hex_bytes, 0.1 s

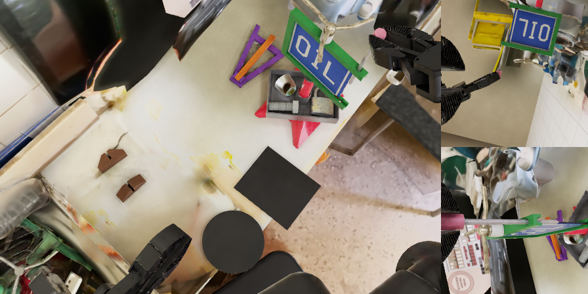R 253 624 380, -40 60 70, -86 2 -50, 18. L -62 666 80, 63 -8 77, -24 -97 10, 19. Camera 1040, 0 95 31, 100 0 0

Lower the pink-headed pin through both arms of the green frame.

8417FF828800800800FFF800800800800800800D02
